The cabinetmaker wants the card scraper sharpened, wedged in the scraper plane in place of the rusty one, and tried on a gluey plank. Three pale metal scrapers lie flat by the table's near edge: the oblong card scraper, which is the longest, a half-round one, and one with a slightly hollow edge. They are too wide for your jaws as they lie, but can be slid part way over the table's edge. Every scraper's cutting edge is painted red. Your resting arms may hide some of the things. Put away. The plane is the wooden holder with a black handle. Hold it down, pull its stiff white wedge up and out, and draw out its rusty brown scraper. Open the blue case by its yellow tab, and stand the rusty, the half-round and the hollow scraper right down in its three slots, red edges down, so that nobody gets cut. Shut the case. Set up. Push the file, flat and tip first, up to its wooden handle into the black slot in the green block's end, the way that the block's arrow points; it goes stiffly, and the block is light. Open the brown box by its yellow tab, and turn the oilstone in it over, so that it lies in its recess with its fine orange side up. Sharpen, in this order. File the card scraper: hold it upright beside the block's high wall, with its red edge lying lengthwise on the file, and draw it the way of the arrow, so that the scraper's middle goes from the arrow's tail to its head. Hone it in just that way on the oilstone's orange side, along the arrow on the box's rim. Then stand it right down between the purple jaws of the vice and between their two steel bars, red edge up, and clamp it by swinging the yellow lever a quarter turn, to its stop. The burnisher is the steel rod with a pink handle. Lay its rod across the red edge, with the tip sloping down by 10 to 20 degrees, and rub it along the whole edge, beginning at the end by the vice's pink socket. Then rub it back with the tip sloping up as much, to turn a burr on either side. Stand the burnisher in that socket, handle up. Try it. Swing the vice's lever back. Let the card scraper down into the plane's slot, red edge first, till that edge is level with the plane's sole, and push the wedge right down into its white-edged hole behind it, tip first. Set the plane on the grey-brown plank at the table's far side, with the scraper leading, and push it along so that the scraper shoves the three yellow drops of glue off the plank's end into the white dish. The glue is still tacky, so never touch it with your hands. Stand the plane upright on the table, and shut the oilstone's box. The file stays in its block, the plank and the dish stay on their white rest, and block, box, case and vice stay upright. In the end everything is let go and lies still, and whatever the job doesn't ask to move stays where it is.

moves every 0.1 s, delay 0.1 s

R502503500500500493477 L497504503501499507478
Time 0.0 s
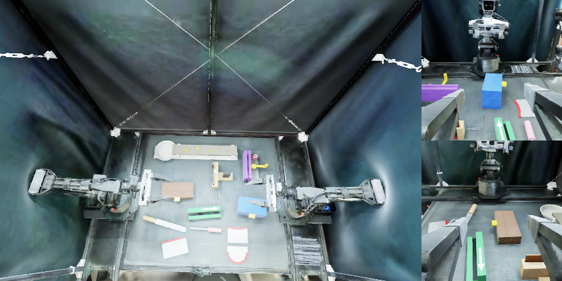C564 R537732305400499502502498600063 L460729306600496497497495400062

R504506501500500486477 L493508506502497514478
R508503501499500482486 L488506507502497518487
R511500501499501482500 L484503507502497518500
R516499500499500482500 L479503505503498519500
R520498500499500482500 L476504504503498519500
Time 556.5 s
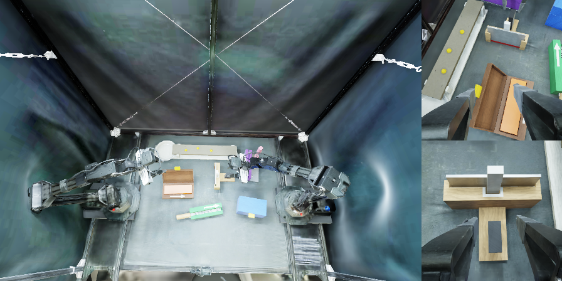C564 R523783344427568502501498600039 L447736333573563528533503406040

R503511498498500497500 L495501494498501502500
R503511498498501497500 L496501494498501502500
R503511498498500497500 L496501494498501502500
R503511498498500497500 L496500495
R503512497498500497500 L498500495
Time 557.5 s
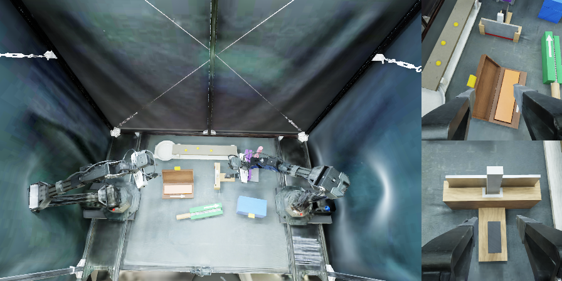C564 R522782344427568502501498600039 L443736329572564525531501405040

R504512498498501497500 L503501500
R503511498498501497500 L503502501
R503512497498500497500 L503502501
R503512497498500497500 L503501500
R503512497497500497500 L503502500
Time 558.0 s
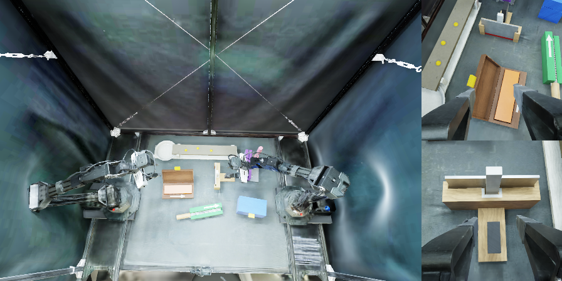C564 R522782344426568503502498600039 L443736329572564525531501405040

R504512497497500497500 L503501500
R504512497498500496500 L503502501
R504512497498500496500 L503502500
R503512497498500497500 L502501501
R503511498498500497500 L503502501
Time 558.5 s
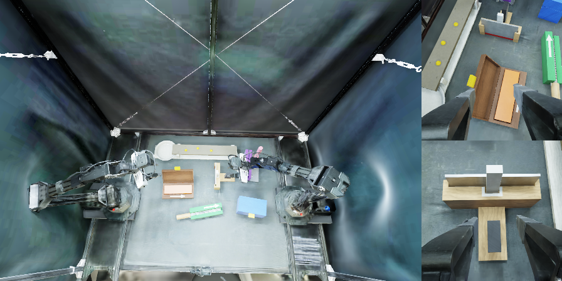C564 R523783344427568502502498600039 L443736329572564525531501405040

R503510498498500497500 L503502501
R503511497498500497500 L503501500
R503511497498500497500 L503502501
R502511497498500497500 L503501500
R503519497498500497500 L503502501
R504529497498500497500 L503502501
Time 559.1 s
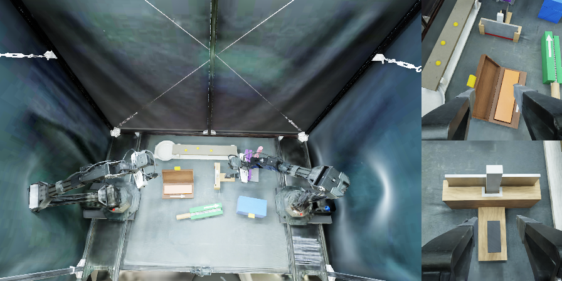C564 R522783344427568502501498600039 L443736329572564525531501405040

R505527496497501497500 L503502501
R507529494496501496500 L503502501
R507529494496501496500 L503502501
R508530494496501496500 L502501500
R508525493496501496500 L502500500
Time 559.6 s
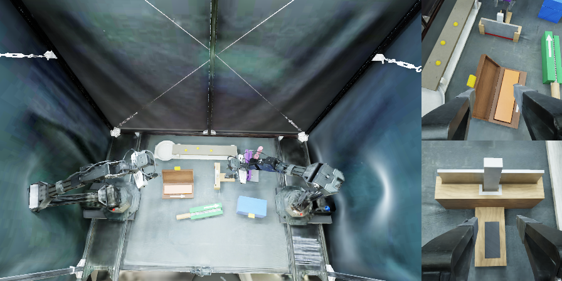C564 R522788345426567503501497600039 L443736329572565525531501405040

R508523493496501496500 L502501500
R508523493497500496500 L502500500
R508524493497500495500 L502501501
R508524493496500495500 L502501501
R508524493496500496500 L502500500
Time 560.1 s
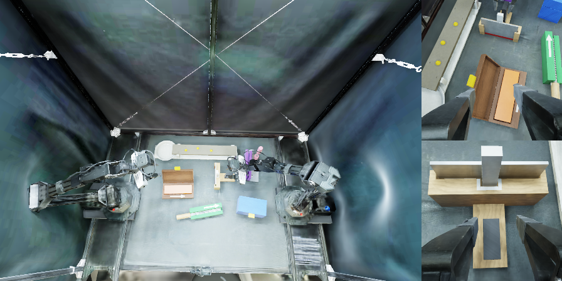C564 R522792346426567504502497600039 L443736329572565525531501405040

R508522492497500496500 L502500501
R509520492496500496500 L502501501
R508517491496500496500 L502500501
R509516492496500496500 L502500500
R508515492497499496500 L502500500
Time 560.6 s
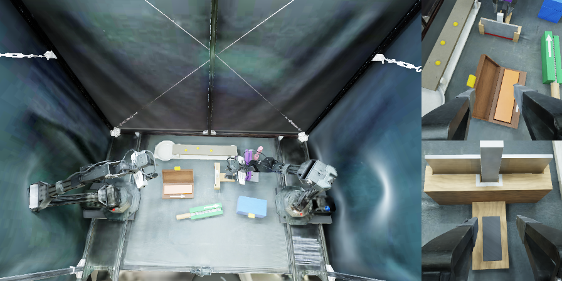C564 R522794346426567504502497600039 L443736329572565525531501405040

R508515492497499496500 L502501501
R508515492497499496500 L502501501
R508515492497500496500 L502500501
R509515492497500496500 L502501500
R509515492497500496500 L502500501
R509515492497499496500 L502501500
R508514492497499496500 L502500501
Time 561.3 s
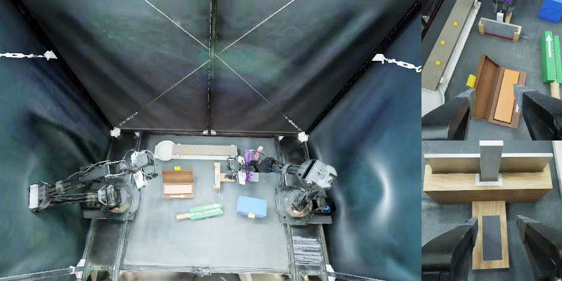C564 R522795346426567504503497600039 L443736329572565525531501405040

R507514492497499496500 L502501501
R507514492497499496500 L502500501
R509515491497499496500 L502501501
R509516490497499496500 L502501501
R510517489496500496500 L502500501
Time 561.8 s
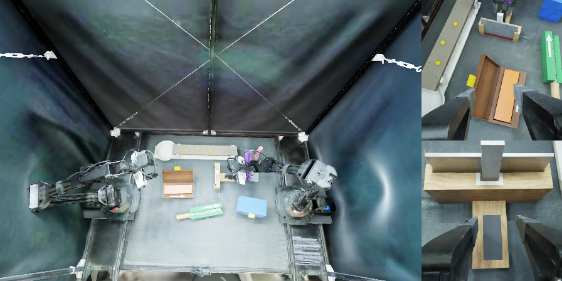C564 R522795345426567504502497600039 L443736329572565525531501405040

R511518488496500496500 L502500501
R507511492496500496500 L502500501
R503505497497499496500 L502500501
R503504497498499497500 L502500501
R502504497 L502500501
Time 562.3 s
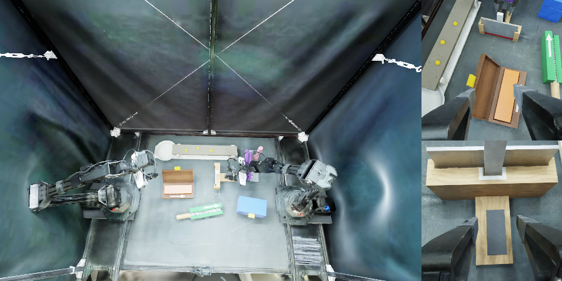C564 R523795345427568503502499600039 L443736329572565525531501405040

R503506497
R503506497498500498500 L501498500
R503506497498500498500 L501498500
R503507496498500497500
R503507497498500498500 L501498500
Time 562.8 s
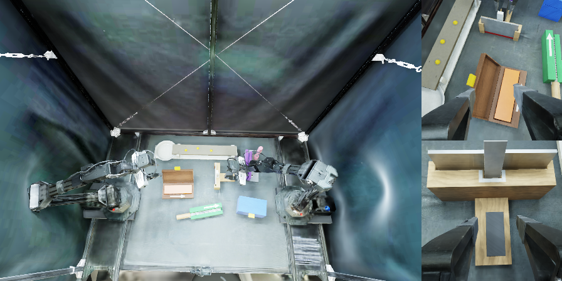C564 R523795345427568503502499600039 L443737329572565525531501405040

R503507496 L501498500
R503508496
R503507496
R503507496 L501497500
R504509495498499497500 L501497500
